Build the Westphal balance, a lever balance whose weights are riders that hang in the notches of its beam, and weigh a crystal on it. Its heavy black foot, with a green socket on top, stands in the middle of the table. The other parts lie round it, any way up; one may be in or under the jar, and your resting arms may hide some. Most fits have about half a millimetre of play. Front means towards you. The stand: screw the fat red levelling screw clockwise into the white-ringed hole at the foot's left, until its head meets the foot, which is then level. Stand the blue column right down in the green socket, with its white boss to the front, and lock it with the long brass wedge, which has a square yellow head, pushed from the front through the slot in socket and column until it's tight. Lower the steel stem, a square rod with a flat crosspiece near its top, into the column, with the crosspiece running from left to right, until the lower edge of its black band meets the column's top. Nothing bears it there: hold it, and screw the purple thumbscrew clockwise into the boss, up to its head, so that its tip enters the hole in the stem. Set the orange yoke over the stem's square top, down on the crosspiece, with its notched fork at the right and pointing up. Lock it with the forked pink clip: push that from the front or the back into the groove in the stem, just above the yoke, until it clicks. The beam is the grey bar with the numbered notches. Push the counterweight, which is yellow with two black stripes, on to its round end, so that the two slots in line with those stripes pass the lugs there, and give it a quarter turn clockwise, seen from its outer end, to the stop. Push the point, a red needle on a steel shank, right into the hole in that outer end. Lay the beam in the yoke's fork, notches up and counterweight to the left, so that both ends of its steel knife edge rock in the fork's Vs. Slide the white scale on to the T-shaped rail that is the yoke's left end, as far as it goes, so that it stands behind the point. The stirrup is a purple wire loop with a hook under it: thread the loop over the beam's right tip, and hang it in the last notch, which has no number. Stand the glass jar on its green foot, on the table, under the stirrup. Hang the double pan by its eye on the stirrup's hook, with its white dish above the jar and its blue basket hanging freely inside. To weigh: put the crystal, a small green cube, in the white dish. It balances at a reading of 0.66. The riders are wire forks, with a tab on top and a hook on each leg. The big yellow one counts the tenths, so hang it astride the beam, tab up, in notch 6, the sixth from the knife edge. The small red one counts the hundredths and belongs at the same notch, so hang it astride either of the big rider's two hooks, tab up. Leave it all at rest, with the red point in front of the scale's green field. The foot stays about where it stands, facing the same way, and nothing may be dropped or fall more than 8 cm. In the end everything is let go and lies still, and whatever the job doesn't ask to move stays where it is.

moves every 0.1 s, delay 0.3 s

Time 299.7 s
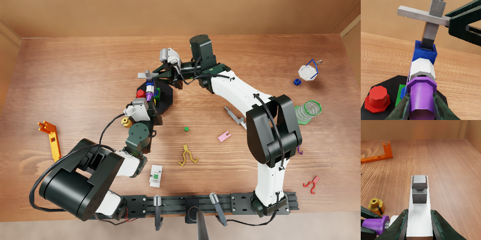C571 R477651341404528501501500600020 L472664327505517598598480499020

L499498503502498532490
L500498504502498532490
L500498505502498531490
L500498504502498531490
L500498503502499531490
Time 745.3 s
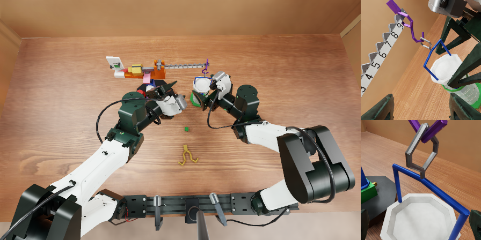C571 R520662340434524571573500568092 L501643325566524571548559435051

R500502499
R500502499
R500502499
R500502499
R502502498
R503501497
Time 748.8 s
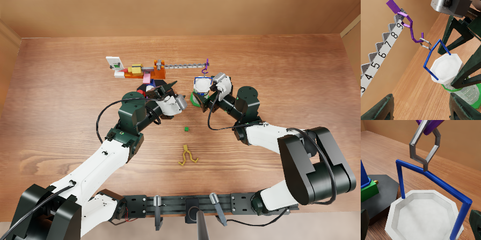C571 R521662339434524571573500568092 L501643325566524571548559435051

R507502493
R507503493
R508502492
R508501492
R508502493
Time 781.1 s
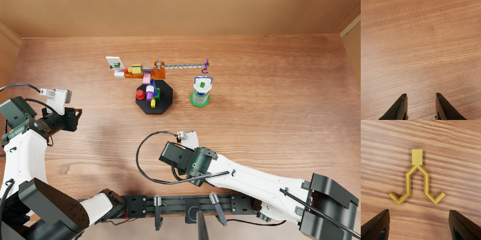C571 R509680274496597524598499522054 L408664315510576564599500485026

L499499502
R498508502501500501500 L499499501
R497515503502500501500 L499499501
R500518503502500500500 L499499501
R501514502 L499499501
R501510502 L499499501
R500508503501500500500 L499499502
R500508503 L499499501
R501508503
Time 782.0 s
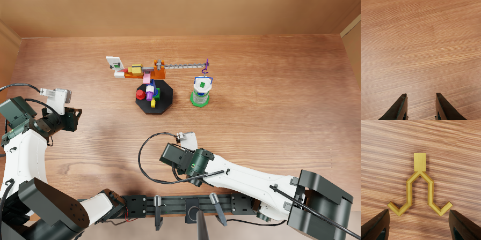C571 R508686275494596526598500522054 L408663315510576564599500485026

R501508503
R501508503
R501506502
R501503502
R501501502
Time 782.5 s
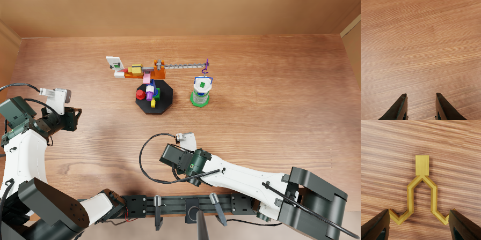C571 R507689275493596527598501522054 L408663315510576565599500485026

R501500502
R501500502
R501500502
R501500502
R501500502
R501500502
R501500502
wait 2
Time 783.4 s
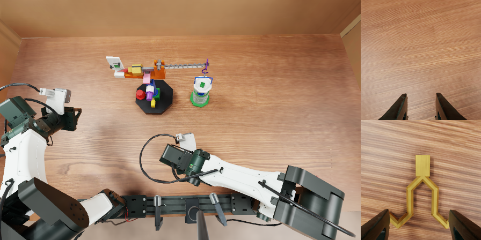C571 R507690275494596527597500522054 L408663315510576565599500485026

hold
hold
R499503501
R499506502
R500508502
R501509501
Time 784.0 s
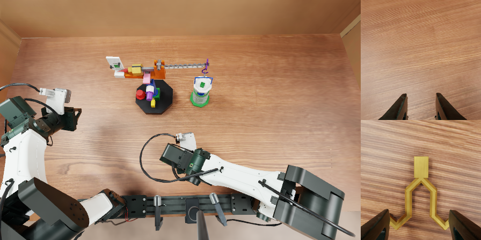C571 R507690276494596527597500522054 L408663315510576565599500485026

R501509501
R501509502
R501506501
R501503500
hold
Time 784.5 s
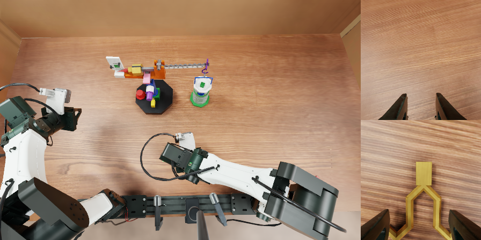C571 R507694277493596528597500522054 L408663315510576565599500485026

hold
hold
R500501499500500501466
R500501499500500501466
R501500499500500500483
R500500499500500500489
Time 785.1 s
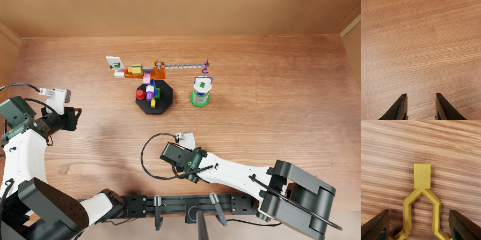C571 R507695277494596527597500522046 L408663315510576565599500485026

R500500499500500500489
R500500499500500500489
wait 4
R500485499 L515492499499502497500
R500471500501500501490 L530483498498504494500
R487452514509494510490 L549471496498506490500
R467435532519488522490 L563458498500508488500
R456426546527481529490 L569451498501508486500
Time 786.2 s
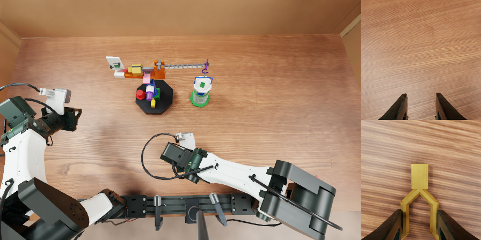C571 R509695277496596527597498522032 L410663314512577563599498484026

R460428549531478528490 L570452498501507484500
R467436546531476525490 L571455496499506483500
R471443540530474522490 L571457494498506482500
R468444536530472521490 L572456493497506481500
R465442532531470522490 L571456492497505481500
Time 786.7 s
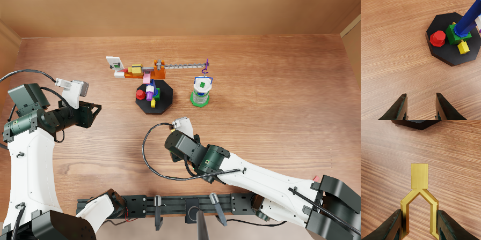C571 R495672292459577549589522539032 L435649313532575557594482471026

R466451526527472518490 L563461491496504482500
R469467518522473514490 L555466490495503484500
R477480506513479508490 L534479492495501489500
R483482498508485504490 L518489493496499493500
R487479495505490503490 L507495494497498496500
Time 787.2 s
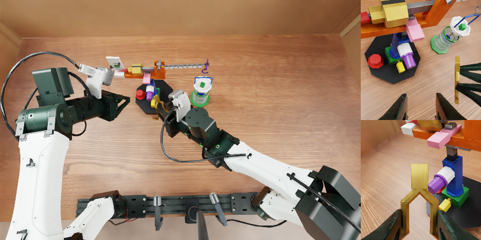C571 R483650311426532559566526570032 L462633313554567551584463460026

R489477498505494504490 L505496494498499498500
R491477500505495504490 L505497494
R491477501504496504490 L505496494
R491477501504496504490 L505496494
R492477502504497505490 L505497494
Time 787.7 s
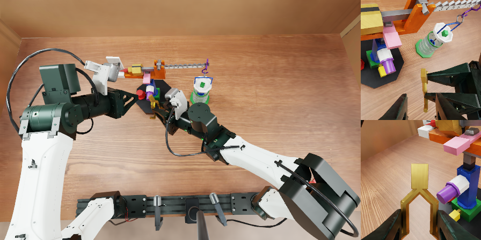C571 R481651312418528551557523579032 L467630312558565549581456462026

R492478502504497504490 L505496494
R492478501504497504490 L505496494
R492478501504497504490 L505496494
R492478502504497504490 L505496494
R492478502504497504490 L505496494
R492478502504497504490 L504496496
R492478502504497504490 L502497497
R492478502504497504490
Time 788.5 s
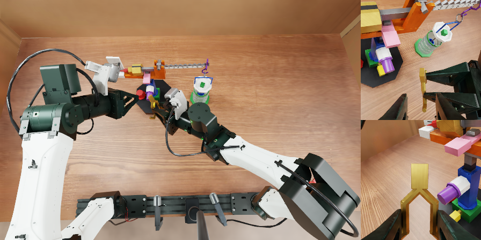C571 R480650312418528550557523579032 L468629312559565549581455462026

R494482501503497504490
R496489499502498502490
R498494499
R499494500
R499494500
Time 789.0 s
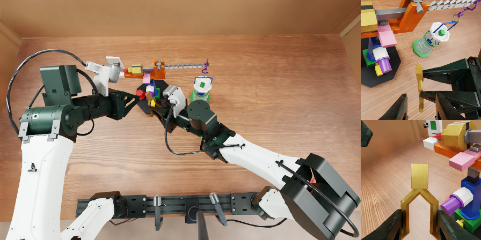C571 R479647312417525549554523581032 L469629311559564549581455462026

R499494500
R499494500
R499495500
R500496500
R500497500
R500497500
R500497500
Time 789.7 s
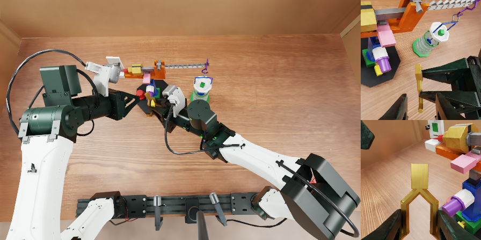C571 R478646312416524549554522581032 L469628311559564549581455462026

R500497500
R500497500
R500497500 L501505502499500498500
R500497500 L502509504498500497500
R500497500 L503512505497500496500
R500498500 L503514503496501496500
R500498500 L505518503495501497500
R500498500 L506520503495501497500
L507521504495501498500
L506521504495500498500
L504520503495500499500
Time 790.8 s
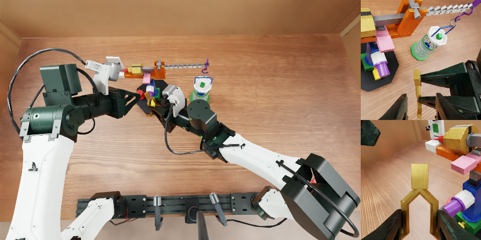C571 R478646312416524549554522581032 L469628312560562550580454461026

L502519501494500499500
L500517501495500499500
L500517501495500500500
L500516501495500500500
L500516501496500500500
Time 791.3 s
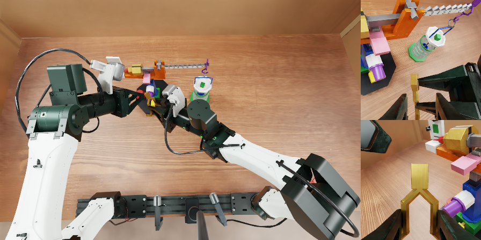C571 R478646312416524549554522581032 L471629313562561549579453460026

L499515501496499500500
L499515500496499500500
L499515500496499500500
L499515500496500500500
L499515500496500500500
L499515500496500500500
L499515500496500500500
L499515500496500500500
L499515500496500500500
L499513501497500500500
L499508501
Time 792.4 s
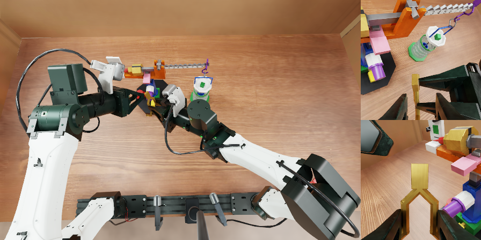C571 R478645312416523549554522581032 L471630313562562549579452461026

L500503501
hold
L500502501
L500502501
L499502500
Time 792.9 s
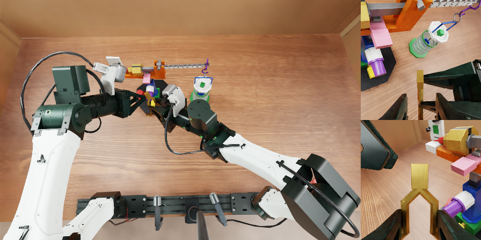C571 R478645312416523549554522581032 L471633313562563547579451463026

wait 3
L503504503
L506507506
L508509506
L508510505
L506509504
L505508504
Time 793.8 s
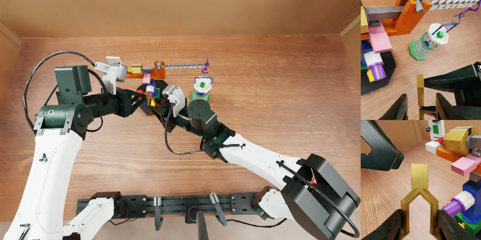C571 R478645312416523549554522581032 L473634314562562547578451461026

L505509504
L505509505
L504507504
L502505502
L501503501
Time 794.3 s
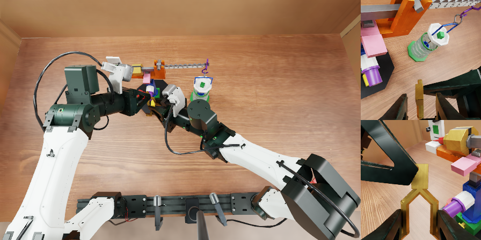C571 R478645312416523549554522581032 L475636316563562547578451461026

L500503501
L500502501
L500502501
L500502501
L500502501
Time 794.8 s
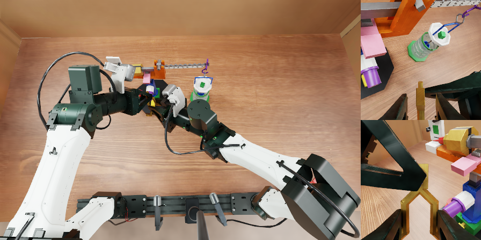C571 R478645312416523549554522581032 L476637317562563547578451462026

L500502501
L500502501
hold
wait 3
L501500500500500500474
L501500500500500500474
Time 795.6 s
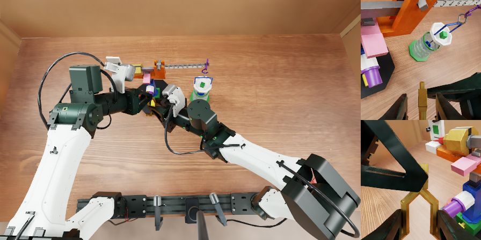C571 R478645312416523549554522581032 L476638317562563547579451463026

L500500500500500500492
L500500500500500500494
L500500500500500500494
L500500500500500500494
hold
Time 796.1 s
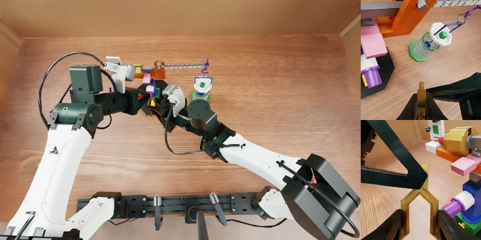C571 R478645312416523549554522581032 L476638317562563547579451463007

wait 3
R500500500500500500514
R500500499500500500511
R500501499500500500507
R500503500
R501505500
R501506500
R501506500
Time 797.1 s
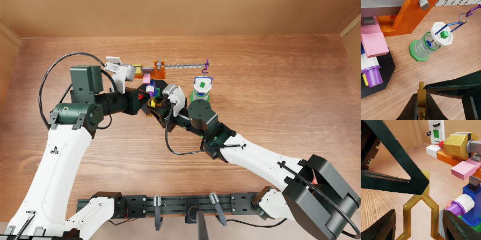C571 R478644312416522549553522582043 L476638317561564547579451463007

R501506500
R507504496
R512503492
R516503490
R515513492496500497500
R514522493495500496500
R513525493494499495500
R514523492495499495500
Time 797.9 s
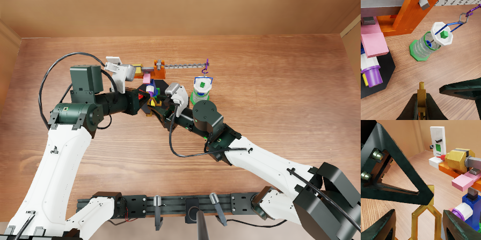C571 R480638311415517550553521582043 L476638317561564547579451463007

R513519493495499496500
R513520492496500496500
R513522492495500495500
R511523493495500495500
R509522496495500495500
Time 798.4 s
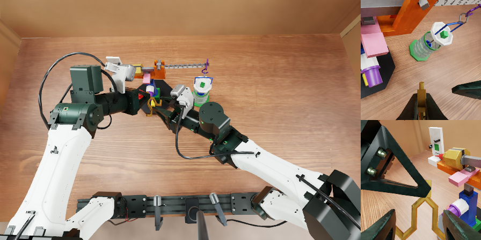C571 R483637309415517550552521582043 L476638317561564547579451463007

R507523497495500495500
R506524497495500495500
R506524497496500495500
R506524497495500495500
R506524497495500495500
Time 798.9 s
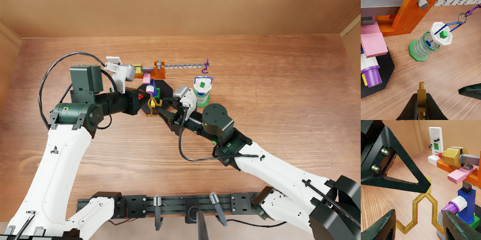C571 R485637308415517550553521582043 L476638317562563547579451463007

R505523497496500496500
R505523497496500496500
R506523497495500495500
R505522498496500496500
R505521498496500496500
R505521498496500496500
R505521498496500496500
R505521498496500496500
R505521498496500496500
R505521498496500496500
R504518498496499496500
R502513499497499497500
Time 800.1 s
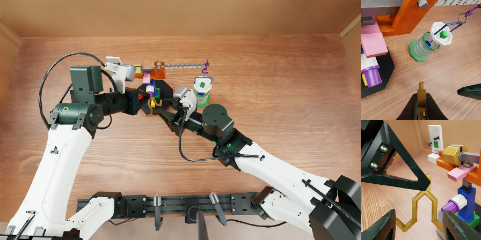C571 R485638308415518550553522582043 L476638317562563547579451463007

R501509499
R500508499
R501508500
R501508500
R501508500
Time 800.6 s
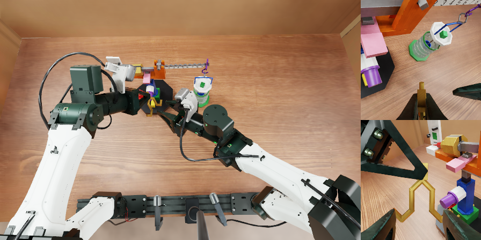C571 R487641307415521549553522582043 L476638317562563547579451463007

R500508499
R500508499
R500507500
R500507500
R500507500
R516511503497504496500 L506488503502496508494
R532514505495507493500 L512476506503493516494
R553515509494511491500 L515457510508486522494
R563509512495513490500 L510446514513479526494
R568510512495513489500 L508448526515474525494
R568512512495512488500 L506453539517472523494
R568513511495512488500 L509469552515471519494
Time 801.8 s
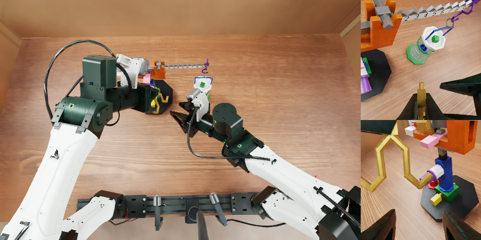C571 R499647310423533554563524574043 L485628317553569550585464461007

R567513511495511488500 L513482555513472517494
R566512511495511487500 L521484551515473514494
R565509513496510487500 L527481546517474511494
R565503516497510487500 L516496533515478508494
R566499520499510487500 L503514523511482506494
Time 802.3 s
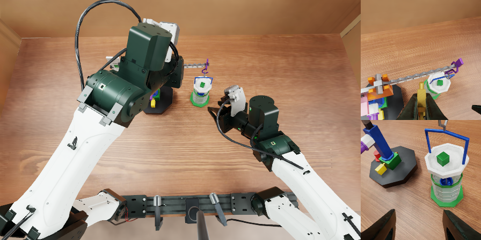C571 R532655314445554563582520554043 L498609331526563573596490475007

R567503520497510486500 L489519513505486506494
R568507519495510485500 L487522507500489507494
R561506518496508486500 L489517504499492506494
R555504517497507486500 L492515504499494505494
R534500512499504490500 L493516503498495505494
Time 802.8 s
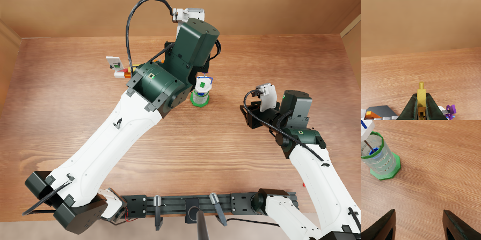C571 R561662319468569565593511534043 L507607340511551585599496490007

R518497509500501493500 L494516503498495505494
R507495507501500496500 L494516503498495505494
R505494507 L494516503498495505494
R505495507 L494516503498496505494
R504495507 L494516503498496505494
